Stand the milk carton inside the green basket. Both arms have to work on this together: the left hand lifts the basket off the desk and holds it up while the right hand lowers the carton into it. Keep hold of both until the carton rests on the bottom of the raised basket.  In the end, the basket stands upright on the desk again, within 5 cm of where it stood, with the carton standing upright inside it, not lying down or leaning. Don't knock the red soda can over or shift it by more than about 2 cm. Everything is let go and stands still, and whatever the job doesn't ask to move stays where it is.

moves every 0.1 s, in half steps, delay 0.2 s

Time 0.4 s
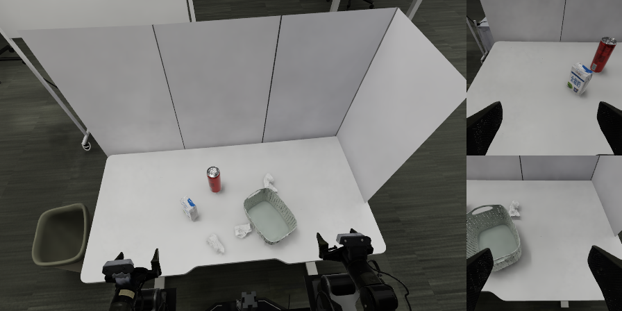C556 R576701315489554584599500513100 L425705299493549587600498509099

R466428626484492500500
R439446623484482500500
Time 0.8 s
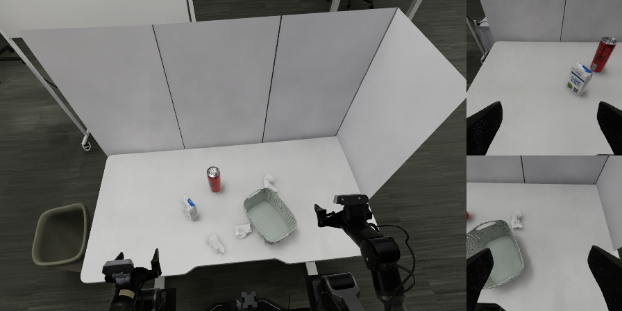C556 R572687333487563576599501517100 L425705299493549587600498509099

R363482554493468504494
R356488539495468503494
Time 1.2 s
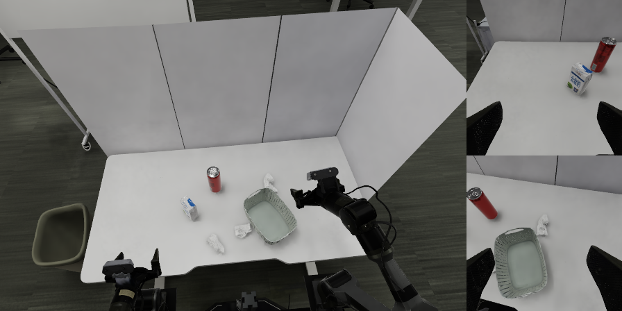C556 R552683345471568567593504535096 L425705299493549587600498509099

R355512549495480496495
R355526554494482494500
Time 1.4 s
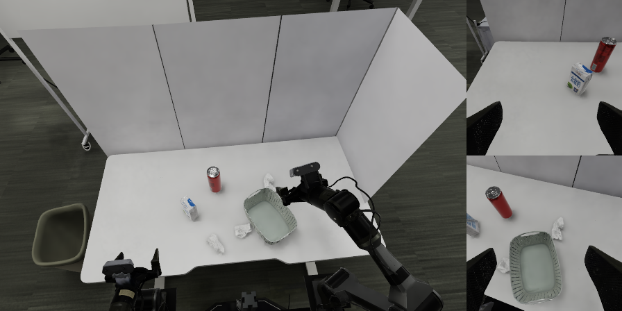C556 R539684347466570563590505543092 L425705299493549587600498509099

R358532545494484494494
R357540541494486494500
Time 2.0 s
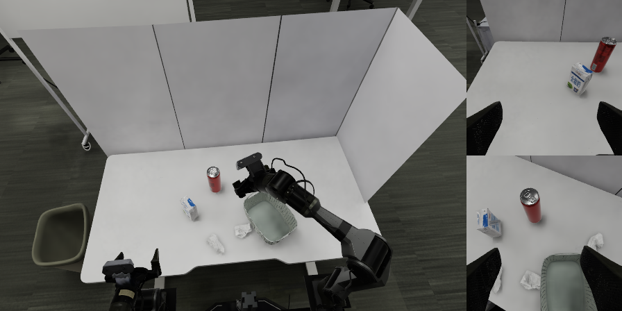C556 R504694356462577551583504556082 L425705299493549587600498509099

R369576497500488496495
R370582492500486496500
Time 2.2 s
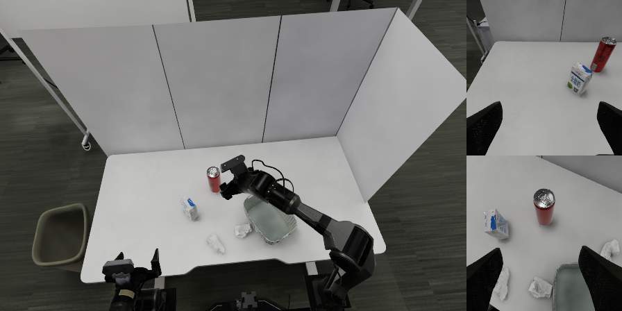C556 R492700357462579548580503559078 L425705299493549587600498509099

R376588486500488496495
R382592480500488496500
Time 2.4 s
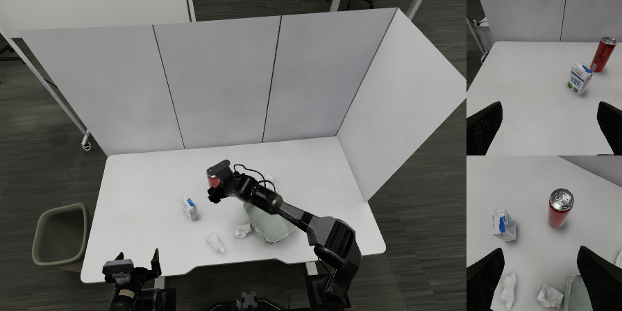C556 R482707356462580546578502562076 L425705299493549587600498509099

R396592479501490497500
R408588481501490497500
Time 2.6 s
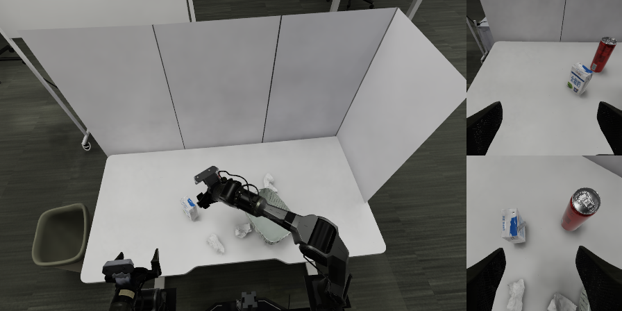C556 R472715354462581544576501565072 L425705299493549587600498509099

R431576489502492499500
R447564496
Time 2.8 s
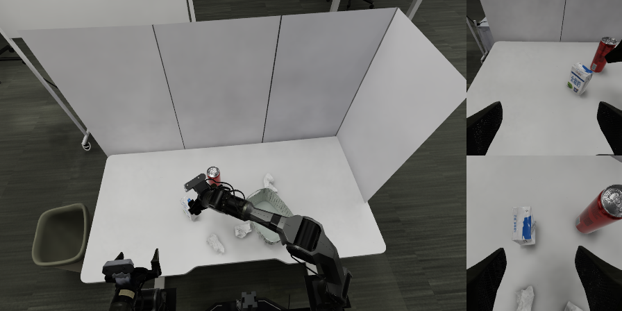C556 R464724352462583542574500568072 L425705299493549587600498509099

R468536500
R481514504
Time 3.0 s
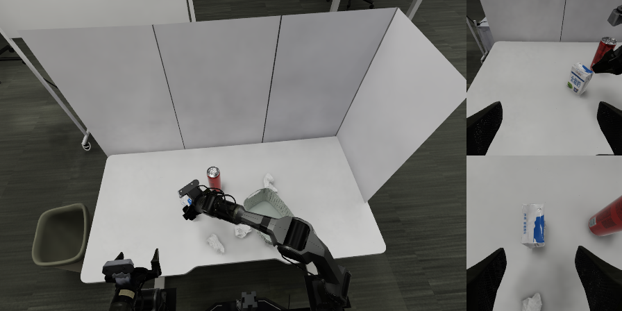C556 R459731350462583540572499569072 L425705299493549587600498509099

R489498504
R491494505
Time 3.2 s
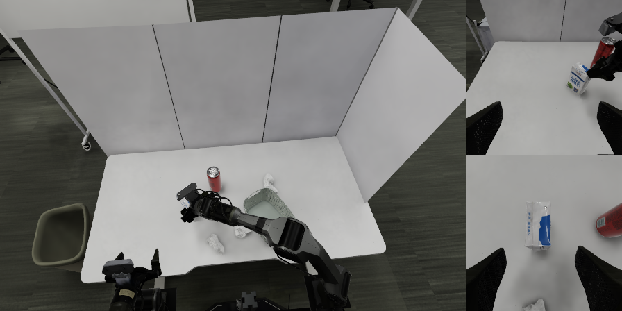C556 R457735350462583540572499569072 L425705299493549587600498509099

R491496505
R492496502
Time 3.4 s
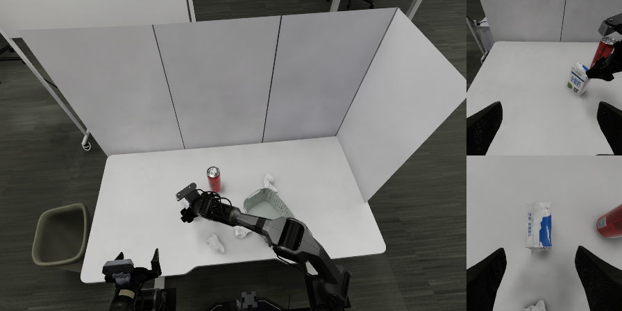C556 R457735350462583540572499569072 L425705299493549587600498509099

R494498501
R496500500
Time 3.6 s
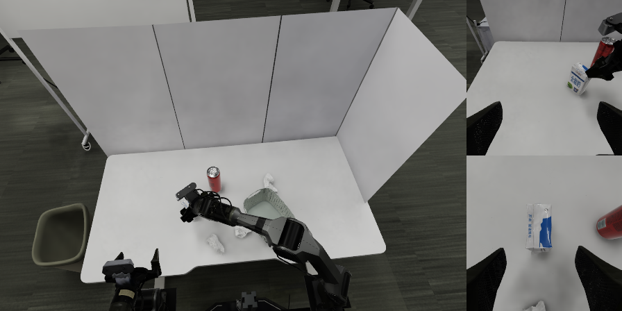C556 R456734351461583541572499569072 L425705299493549587600498509099

hold
hold
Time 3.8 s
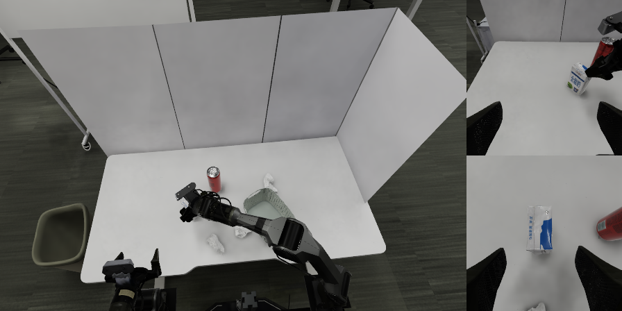C556 R456734351461582541572499570072 L425705299493549587600498509099

hold
hold
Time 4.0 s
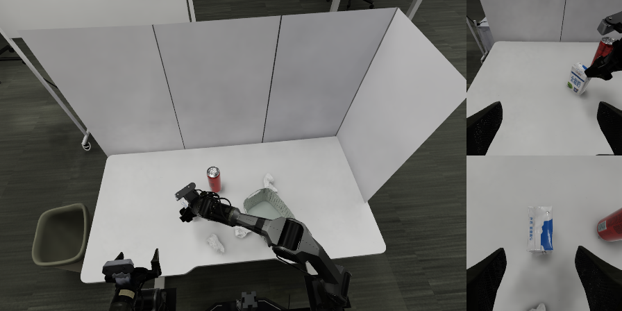C556 R456734351461582541572499570072 L425705299493549587600498509099

R490522510500504500500
R479542519500510500500
R474560527499512498500
R472566528499512498500
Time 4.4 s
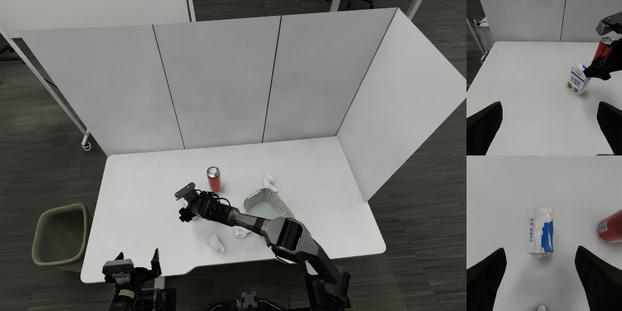C556 R454735352461582542573499569072 L425705299493549587600498509099

R477556525499508498500
R483546523
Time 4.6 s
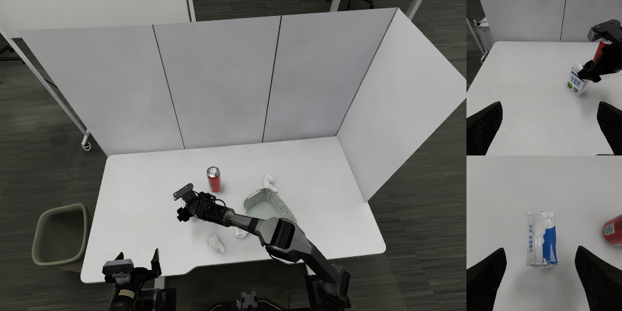C556 R452741354463582543575499566072 L425705299493549587600498509099

R490534519
R493526520
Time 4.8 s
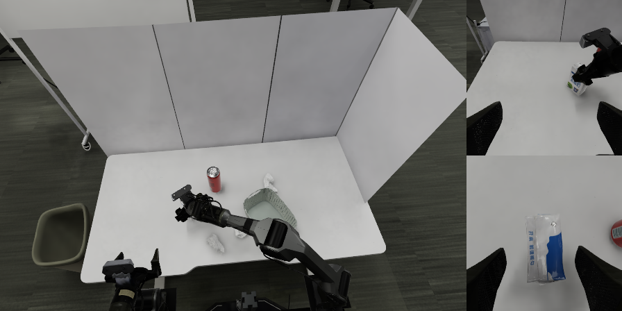C556 R449746355464582544576499565072 L425705299493549587600498509099

R499514514
R503506512
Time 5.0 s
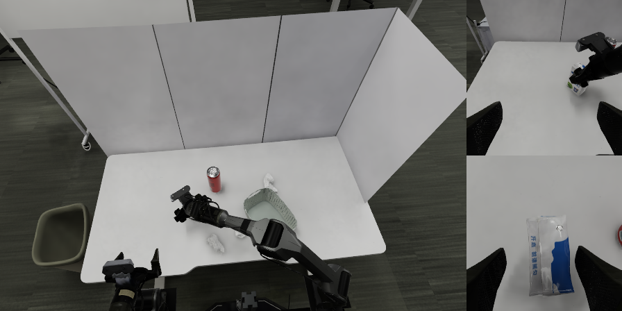C556 R448749356464582544576499565072 L425705299493549587600498509099

R506500510
R508498509
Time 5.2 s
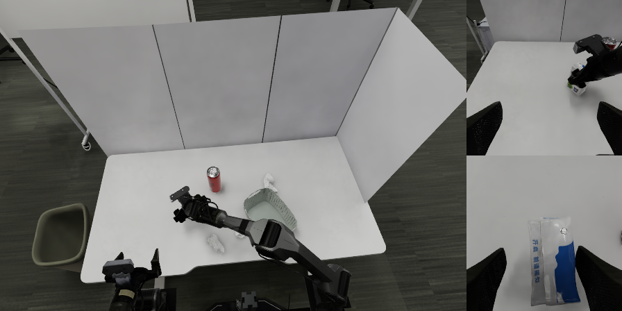C556 R447750356464582544576499565072 L425705299493549587600498509099

R509500508500502500460
R509502508499502498460
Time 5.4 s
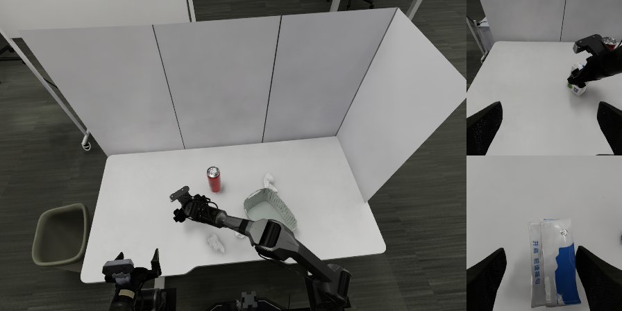C556 R447750357464582544576499565072 L425705299493549587600498509099

R508502507499502498460
R505500501499500498462
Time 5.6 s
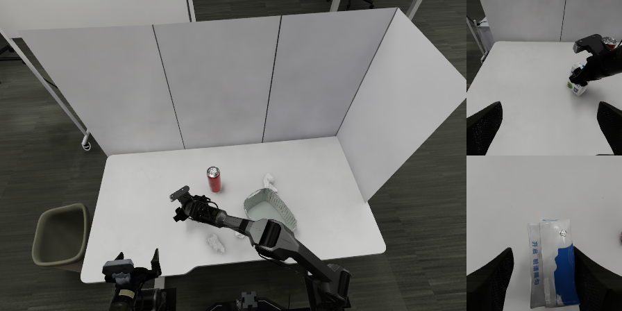C556 R447750357464582544576499565047 L425705299493549587600498509099

R504500500500502500464
R504500500500502500464
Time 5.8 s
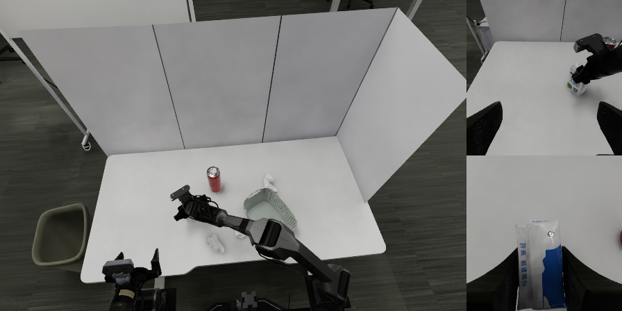C556 R447750357464582544576499564036 L425705299493549587600498509099

R503500501499502498464
R503500501
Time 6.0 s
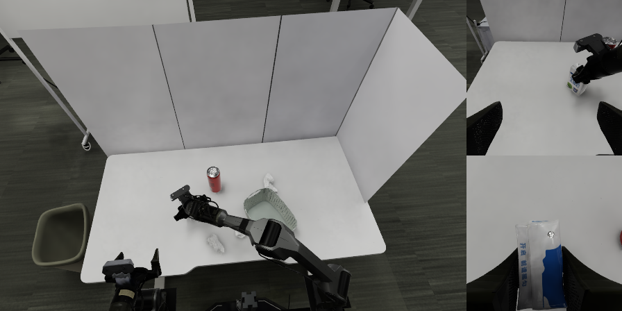C556 R447750357464582544577499564036 L425705299493549587600498509099

hold
hold
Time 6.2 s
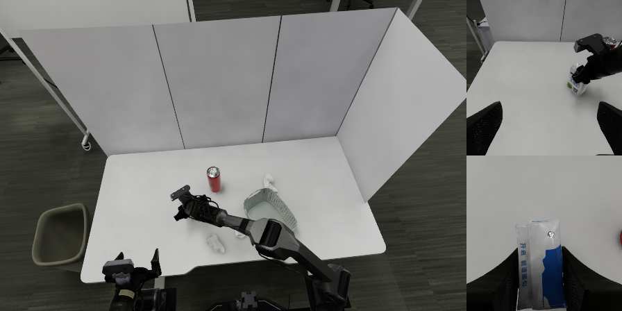C556 R447750357464582544577499564036 L425705299493549587600498509099

hold
hold
hold
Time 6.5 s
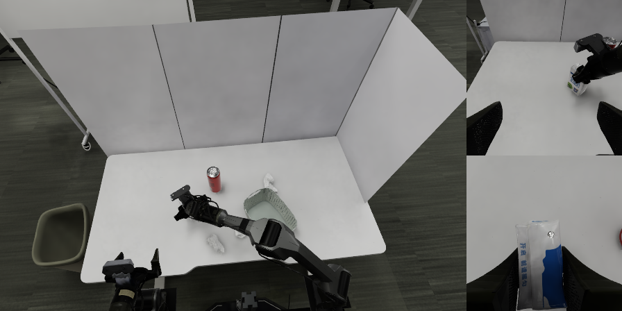C556 R447750358464582544577499564036 L425705299493549587600498509099

hold
hold
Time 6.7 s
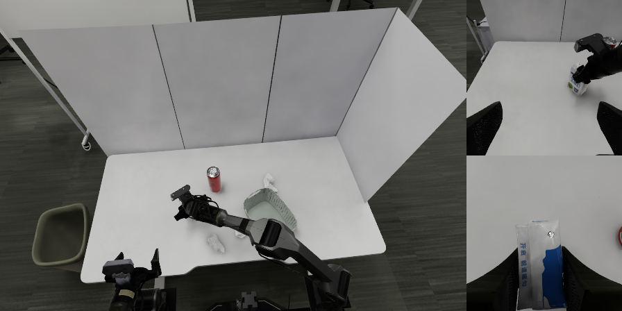C556 R448750358465583544577499564036 L425705299493549587600498509099

R511482496 L499474514493500500500
R526462492 L498446529486500499500
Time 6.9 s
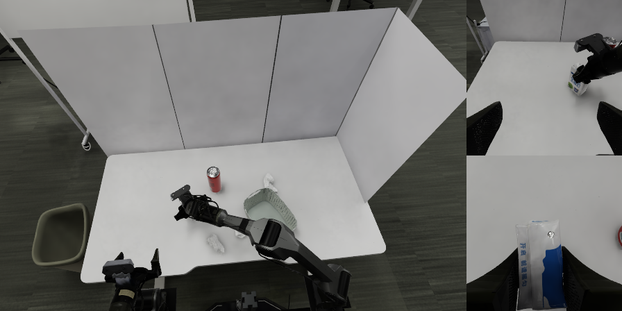C556 R448750358465583544577499564036 L425705299493549587600498509099

R554440485 L497420562478500499500
R574420480 L494410586473498497500
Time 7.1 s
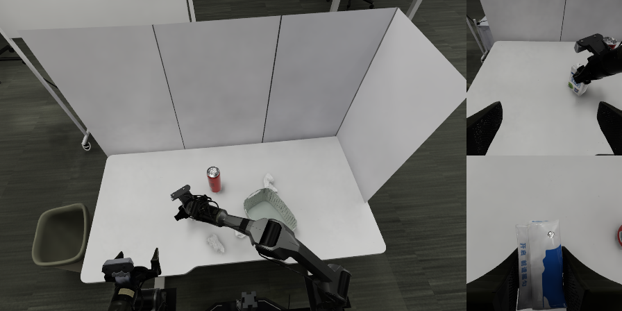C556 R449750357466583544577498564036 L424703300493551586600498509099

R590400476503498510490 L498420612471502498500
R595390473505496513490 L502432628471506498500
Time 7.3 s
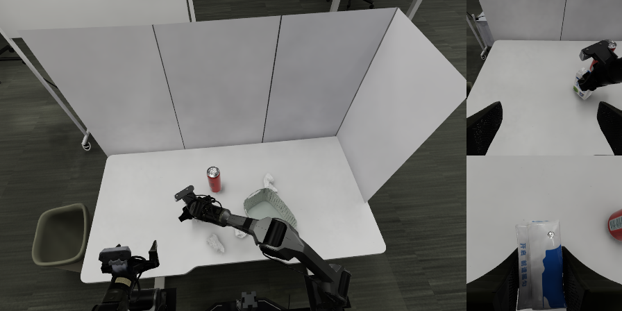C556 R455748355469585542577496563036 L424696305494557582600498509099

R601392471508496514490 L538458626473526502500
R605400469507496512490 L574474616478546501500
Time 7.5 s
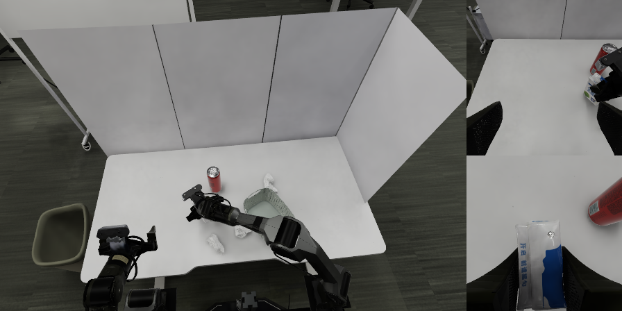C556 R464742353470586542578496563036 L424689314494564577600499509099

R608410467506496510490 L610490591482560501492
R613416467506494510490 L629496571487566501492
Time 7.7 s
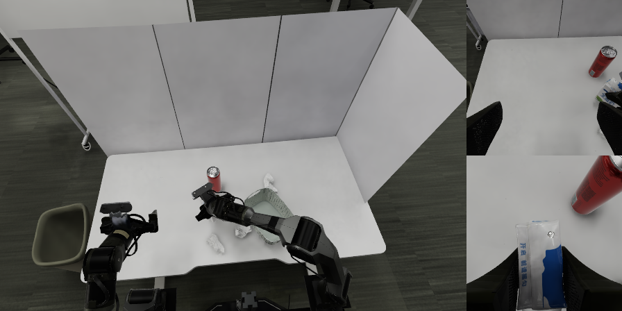C556 R474735350469585542578497562036 L426685325498569572600500502099

R614422466506494510490 L641500557489568502488
R616426465506494510490 L647504551489568502491
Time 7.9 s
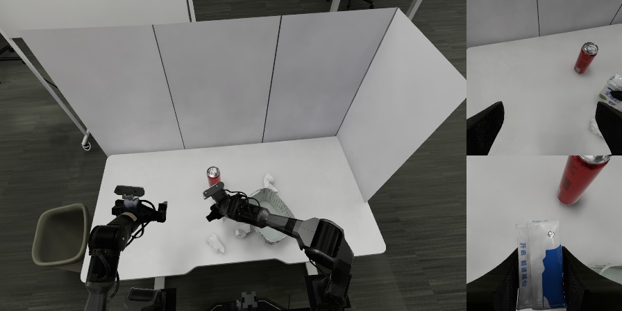C556 R485728348469585543578497562036 L435684333510573568599501485094

R616430465505496509490 L641516564487558501488
R620434463505496509490 L633526578485548502492
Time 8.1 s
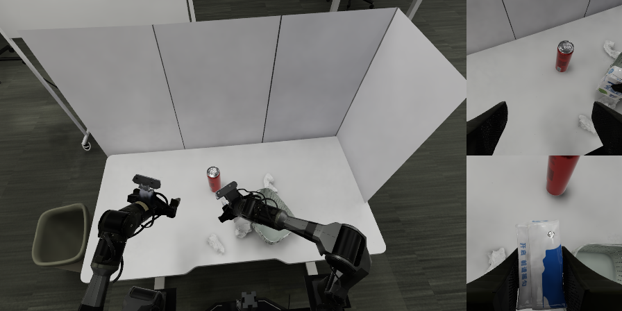C556 R496723345468584543578497563036 L446684337522576562594501466086

R624442463504496507490 L625544585485540502489
R627448464503496505490 L623552581485536502492
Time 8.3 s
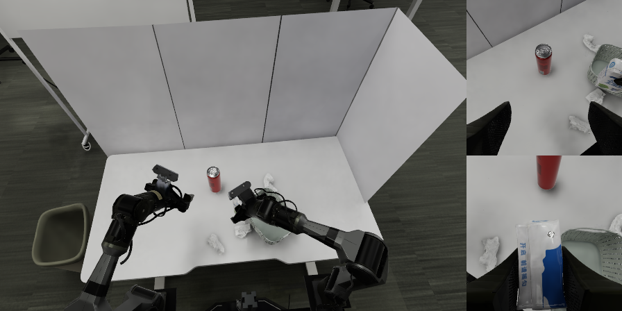C556 R506718342467584544578498563036 L457686343530579554587500451079

R619456466503496505490 L624562574487532501488
R611460468503496505490 L624570567487530501491
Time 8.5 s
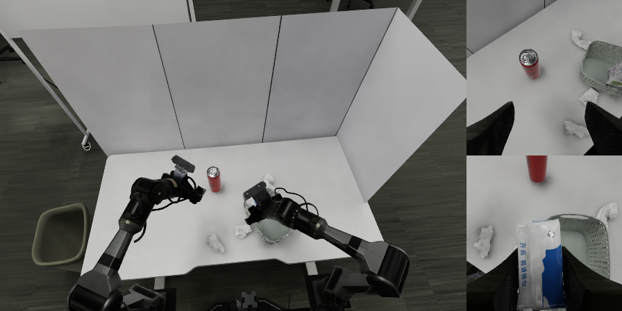C556 R517713340466583544578499563036 L467691351534582545581499442071

R592468475503494505490 L624580558488530500488
R575474478503494505490 L621586550488528500492
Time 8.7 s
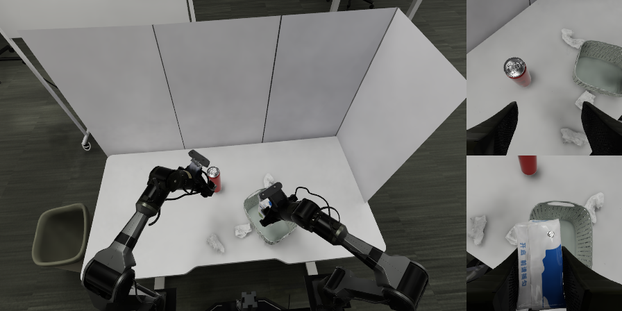C556 R528710337466583543578499563036 L477697357537585538576497435064

R539484487505494504490 L618594540490528499489
R512488493505496504490 L616600532490526499492
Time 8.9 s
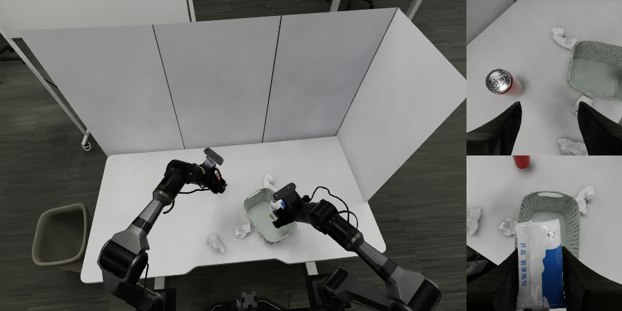C556 R537708335466583543578500563036 L486705362539587531570495429056

R497492499506498506490 L604598521493522500495
R494490501506498506490 L594594515493518500500
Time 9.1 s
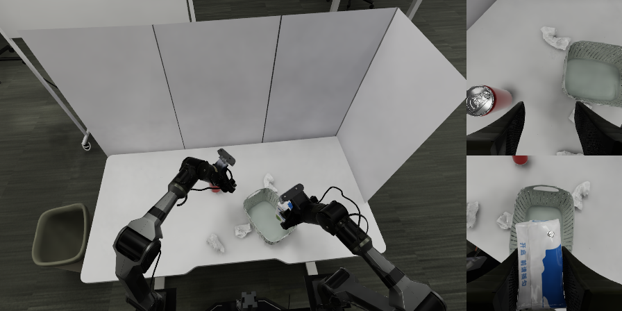C556 R541707334465584542577499564036 L495713365540588525564492424049

R492490502504500507490 L572580509495514499500
R492488502506498506490 L557568506498510497500
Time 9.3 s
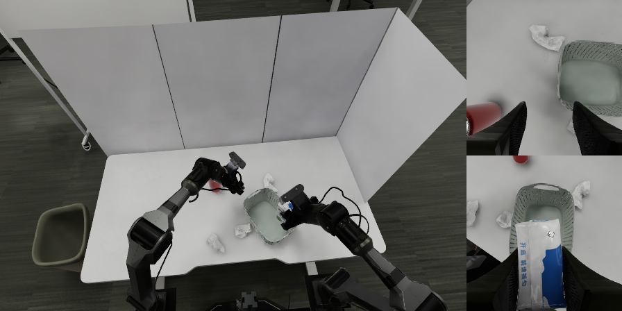C556 R541707333465584542577499564036 L503723367540589520560491420046

R493490504506500506490 L536540502500504496500
R494492506505500504490 L523514503
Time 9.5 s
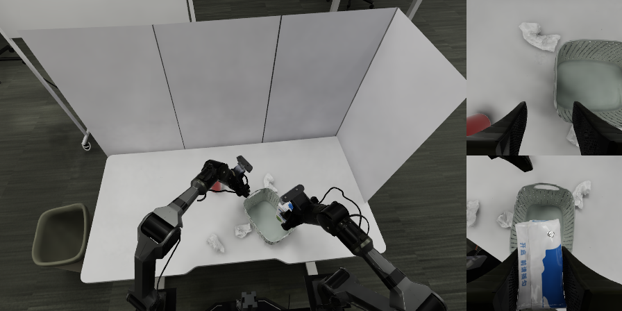C556 R541707333465584542577500564036 L508730367540590517557490418046

R496496505 L513504499
R497498502 L511502496
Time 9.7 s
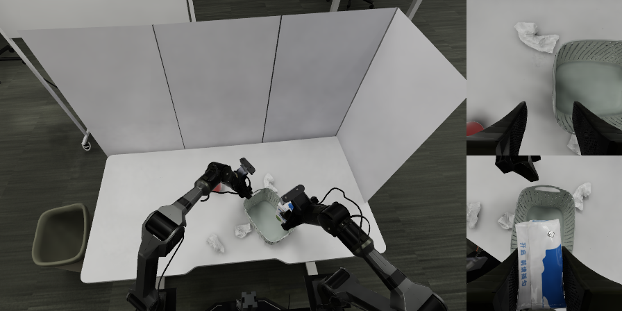C556 R541706333464583543577500564036 L510733368541590516556490418046

L511502496
L510502497
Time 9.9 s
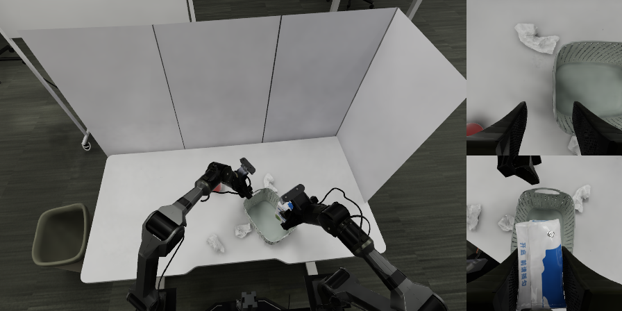C556 R541706334463582544577500564036 L510733368541590517556490418046

L508502498
L505504497
